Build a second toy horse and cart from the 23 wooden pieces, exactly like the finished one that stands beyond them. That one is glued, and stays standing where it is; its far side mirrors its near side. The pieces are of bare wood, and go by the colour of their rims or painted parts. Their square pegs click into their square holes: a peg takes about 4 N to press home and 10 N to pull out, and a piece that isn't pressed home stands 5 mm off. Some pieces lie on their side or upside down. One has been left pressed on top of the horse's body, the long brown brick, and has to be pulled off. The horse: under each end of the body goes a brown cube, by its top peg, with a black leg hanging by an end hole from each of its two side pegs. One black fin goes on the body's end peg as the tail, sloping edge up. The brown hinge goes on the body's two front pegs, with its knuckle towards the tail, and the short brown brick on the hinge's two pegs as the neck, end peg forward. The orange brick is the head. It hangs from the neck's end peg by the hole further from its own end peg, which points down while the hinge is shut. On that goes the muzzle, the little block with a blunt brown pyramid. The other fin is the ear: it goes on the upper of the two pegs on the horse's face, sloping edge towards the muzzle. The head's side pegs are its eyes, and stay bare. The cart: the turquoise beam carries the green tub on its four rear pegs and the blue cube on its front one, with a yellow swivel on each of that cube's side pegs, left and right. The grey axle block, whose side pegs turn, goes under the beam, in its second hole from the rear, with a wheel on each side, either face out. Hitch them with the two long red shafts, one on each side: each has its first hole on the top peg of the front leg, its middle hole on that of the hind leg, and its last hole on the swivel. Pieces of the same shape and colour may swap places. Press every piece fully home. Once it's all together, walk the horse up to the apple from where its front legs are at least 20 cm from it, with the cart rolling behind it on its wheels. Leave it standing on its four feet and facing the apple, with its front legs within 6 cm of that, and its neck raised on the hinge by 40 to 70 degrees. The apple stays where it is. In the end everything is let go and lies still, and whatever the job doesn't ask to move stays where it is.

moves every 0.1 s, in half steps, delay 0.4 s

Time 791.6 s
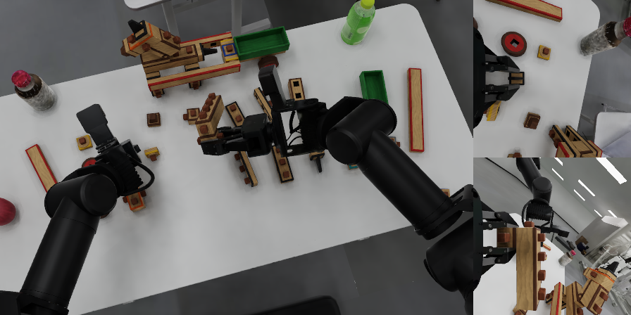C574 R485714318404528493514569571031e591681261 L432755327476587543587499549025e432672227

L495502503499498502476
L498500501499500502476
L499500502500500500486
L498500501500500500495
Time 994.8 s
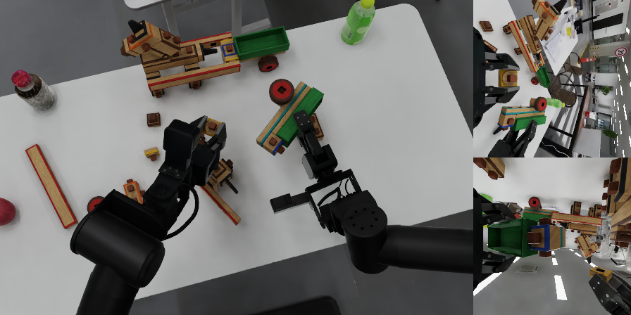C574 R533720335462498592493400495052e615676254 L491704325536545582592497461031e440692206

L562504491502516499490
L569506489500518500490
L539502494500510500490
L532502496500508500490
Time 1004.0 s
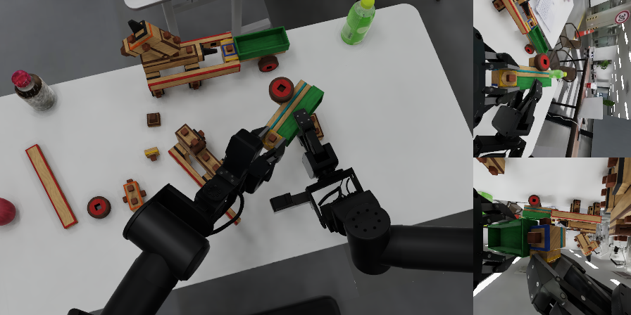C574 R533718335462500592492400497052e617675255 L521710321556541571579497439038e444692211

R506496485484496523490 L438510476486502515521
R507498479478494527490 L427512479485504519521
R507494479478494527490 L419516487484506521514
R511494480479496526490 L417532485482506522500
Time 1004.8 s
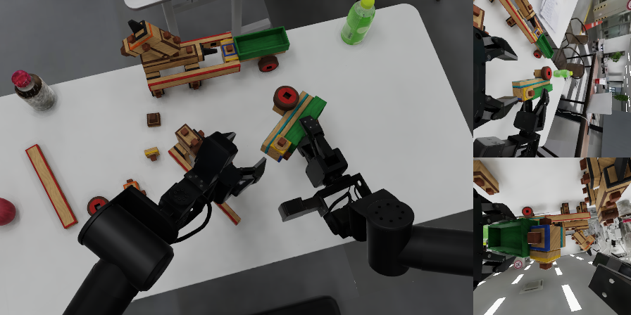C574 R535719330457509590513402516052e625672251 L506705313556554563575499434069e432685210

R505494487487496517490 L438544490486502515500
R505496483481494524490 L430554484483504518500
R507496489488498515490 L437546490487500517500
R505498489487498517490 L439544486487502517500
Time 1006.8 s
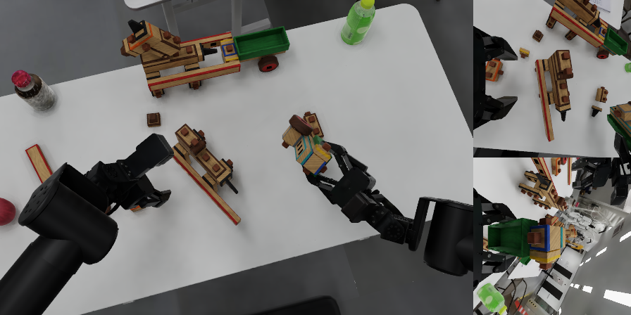C574 R540720315435521573560455567052e640663239 L459730303532591528556505418069e413662214

R507500489486498515490 L434540483488500515500
R505498487485496517490 L437538481488500515500
R506496483481496524490 L427542479485502519500
R507500487488498515490 L437536481488498515500
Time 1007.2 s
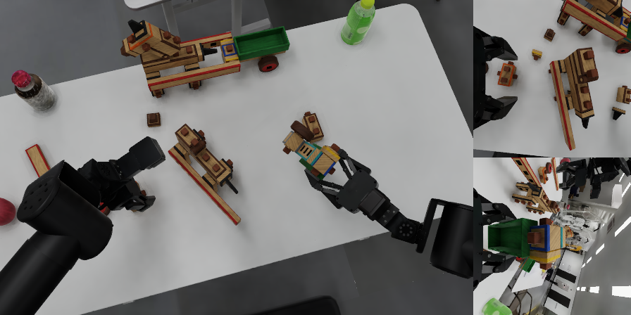C574 R541720312430520568563473573052e641663238 L449736301524595520552505415070e413660215

R505500487488498515490 L440534484488498513500
R504498486485496519490 L437536481488502513500
R506502485485496517490 L435536481488500515500
R502498492493498511490 L453524484491498510500
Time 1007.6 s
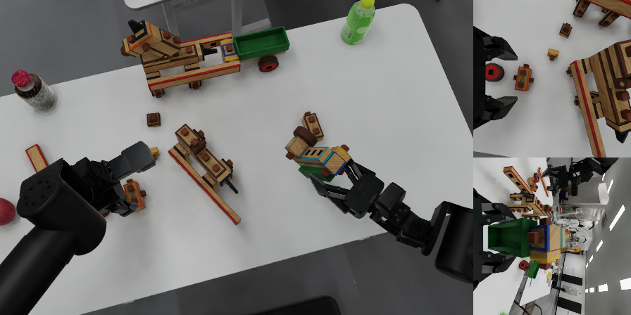C574 R543721308425518564564491577052e642663236 L439743299515598512548503412070e413658217

R500498494496498509490 L462520488494498509500
R500496492493498511490 L456522486493498511500
R500498492494500509490 L456522485493496511500
R500498494494498507490 L460518486494496509500
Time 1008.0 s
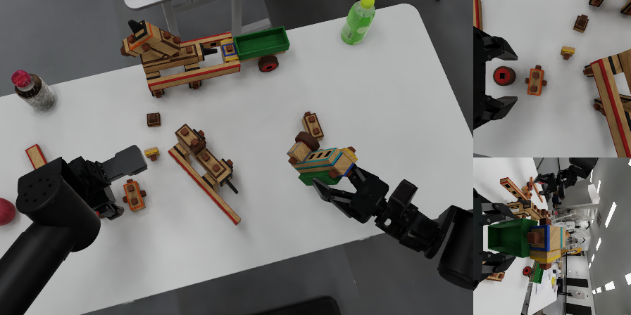C574 R544721306422516561562504578052e642664235 L432747297509599506545502411070e414658219

R500496494494498507490 L464516487494496507500
R501496496496500507490 L466516487494496507500
R501496496496498507490 L466516487494498507500
R499496496496498507490 L466516487496498507500
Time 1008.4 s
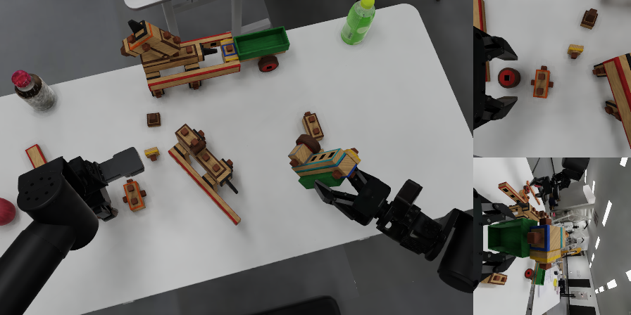C574 R545721305421515559561512578052e642664234 L428749297505600504543501410070e415658220

R499496498 L466514487496496507500e502510494
R499498498 L472512487496494507500
R498496499 L481512487497494503500
R498494499 L481510487497496503500
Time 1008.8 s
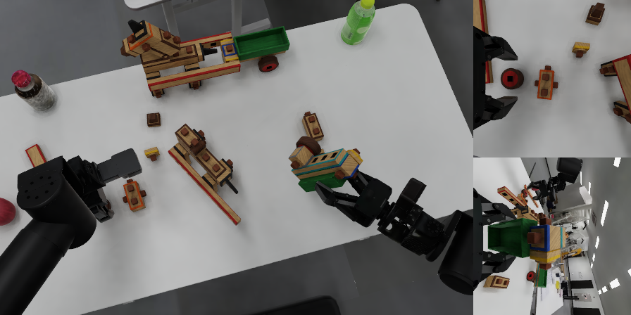C574 R545721304420514558560517578052e642664234 L426751296503600502542500409070e416658220

R498494499 L480508489497496503500
R496494499 L478510488497494503500
R498496499 L482508489
L489504493
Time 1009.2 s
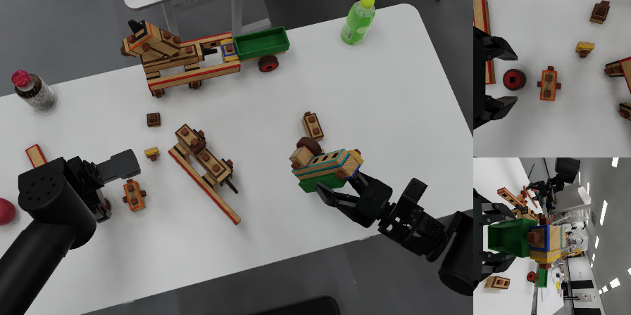C574 R545721304420513558559518578052e642665234 L424751296502600501542500409070e416659220

L495502497
hold
hold
hold
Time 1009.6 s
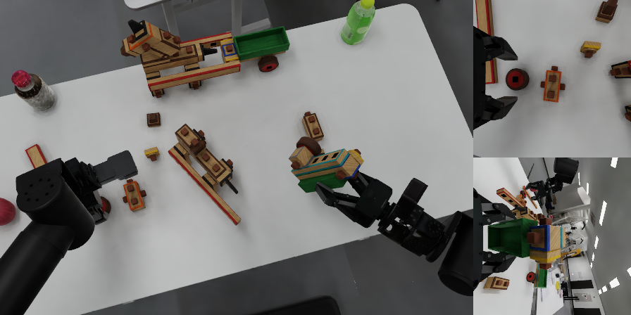C574 R545721304419513558559518579052e642665234 L422752295501600500543500410070e416660220

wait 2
L500516500
L501530498
L505532497
L506526500500502500500
L504520501
L504516499
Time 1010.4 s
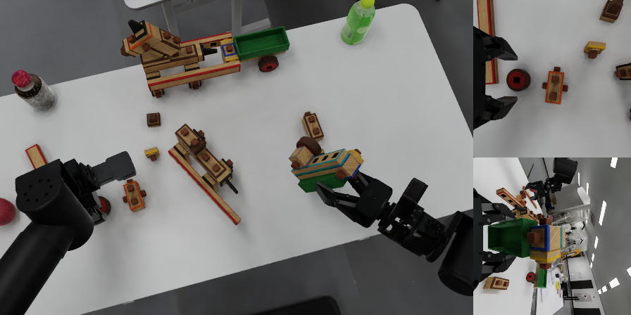C574 R545721304419513558559518579052e642665234 L421754295500600500544500410070e416660220

L502516501
L504516501499502498500
L504514499
L504510499
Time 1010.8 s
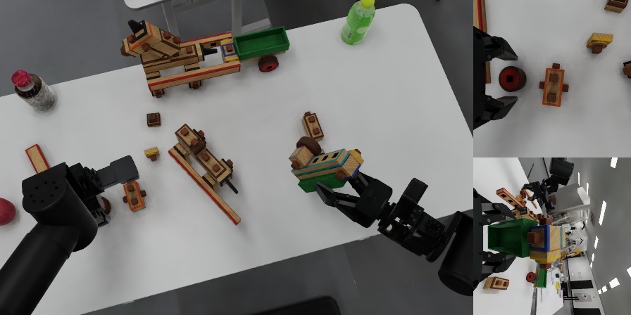C574 R545721304419512558559518579052e642665234 L421759294500600500544500410070e418663221

L506506502500502500460
L504502501500502500460
L504500501500502500460
L503500503500502500460
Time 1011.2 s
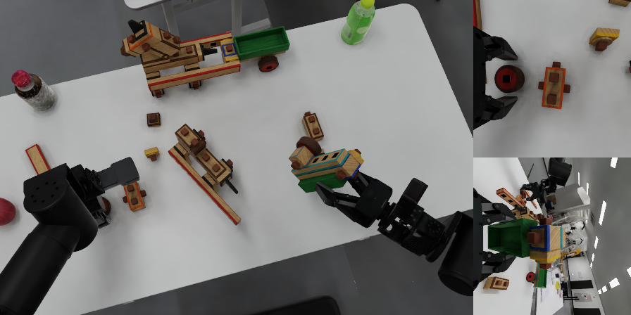C574 R545721304419512558559518579052e642665234 L421762294500600499543499410070e419664221

L501500502500500500460
L504500501500500500460
hold
hold
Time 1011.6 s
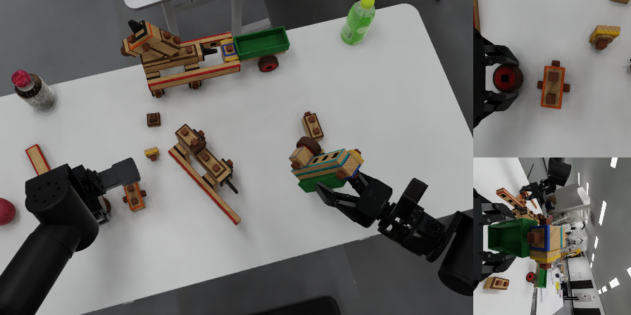C574 R545721304419512558559518579052e642665234 L421763294500600499543499410051e420664221

hold
hold
L502476501
L502450501
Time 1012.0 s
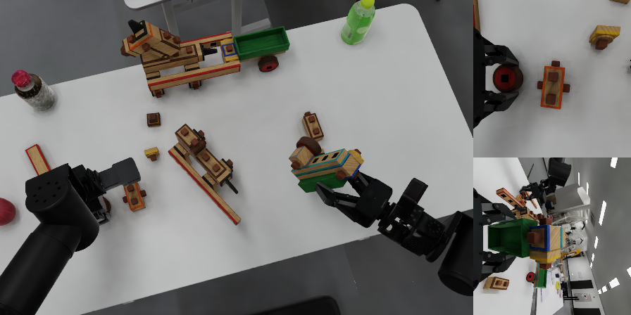C574 R545721304419512558559518579052e642665234 L422763294500600499543499410051e419664221

L510430494507500496490
L525426484515498491490
L548426465521498485490
L564428453526498480490
L564442459524500479490
L560456474519500482490
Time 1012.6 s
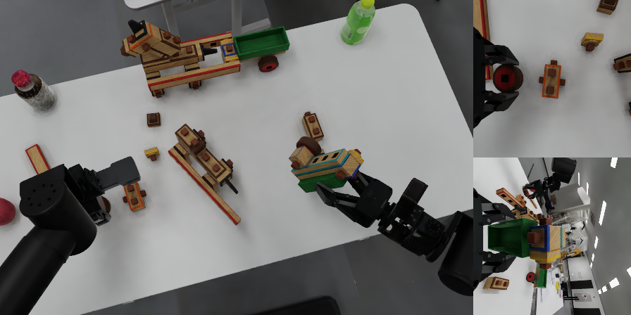C574 R545721304419512558559518579052e642665234 L425751292503600503543502410051e413660215

L558462482519498482490
L560466491519498482490
L561472495519498484490
L564474500519498484490
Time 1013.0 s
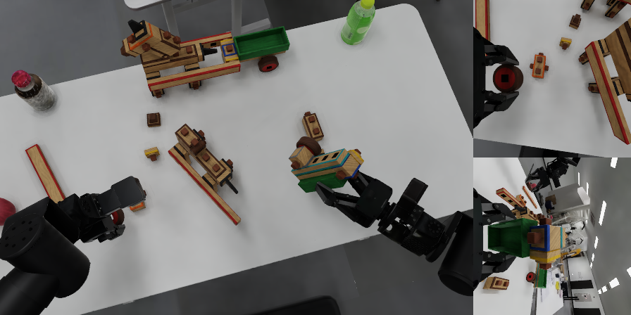C574 R545721304419512558559518579052e642665234 L437741285515597519545510411051e405656202

L565476503519498484490
L566476507521498485490
L568478507519500484490e508526484
L540488504511500490490e507520487
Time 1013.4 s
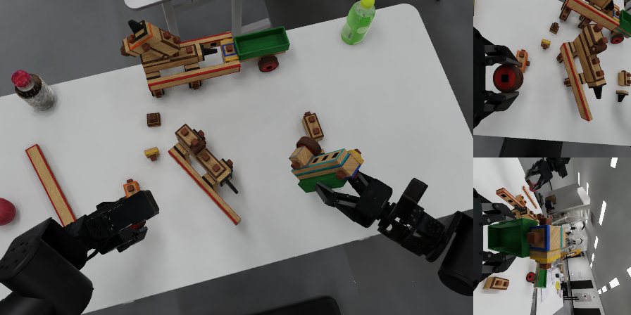C574 R545721304419512558559518579052e642665234 L452734284528590534548517414051e404656195

L542490507511500488490
L556484515516498486490
L571484514519498484490
L546490508511500490490
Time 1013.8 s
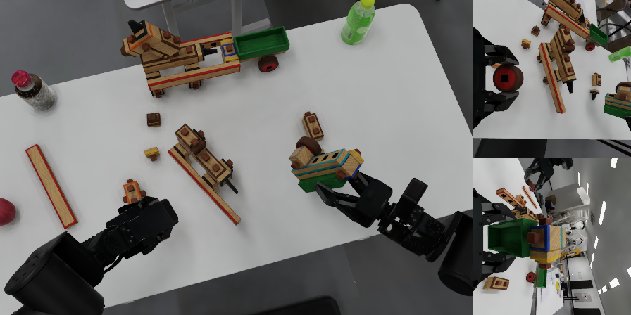C574 R545721304419512558559518579052e642665234 L464730285536582544550523417051e404659192

L543490509509500490490
L555484518516498486490
L570484516519498484490
L541494509511500490490
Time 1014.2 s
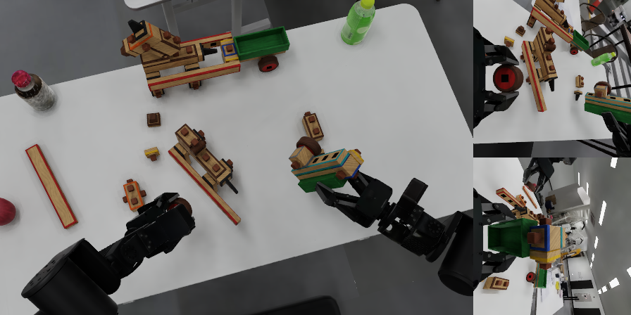C574 R545721304419512558559518579052e642665234 L476728288543573553553527420051e407664192

L543492509511500488490
L554490516516498488490
L571490514517500484490
L544496507509500490490
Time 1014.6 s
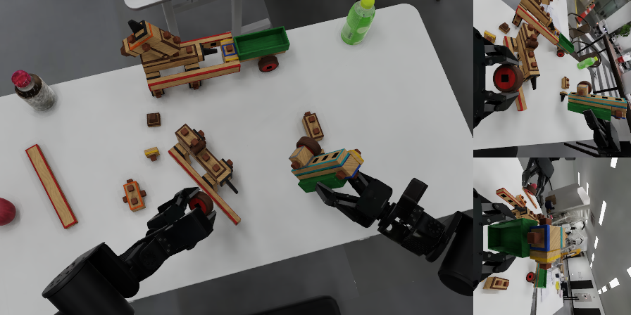C574 R545721304419512558559518579052e642665234 L487724291549563561557530423051e410669192

L541496509509498490490e527532499
L553488518516498488490e535542499
L568488516517498484490
L539494510511498490490
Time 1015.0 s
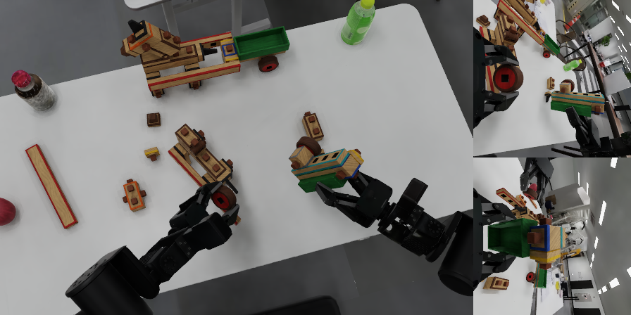C574 R545721304419512558559518579052e642665234 L499722293554551567560533427051e415676193

L543496509511500490490
L555490518516498488490
L565492513514498485490
L537498508508500492490
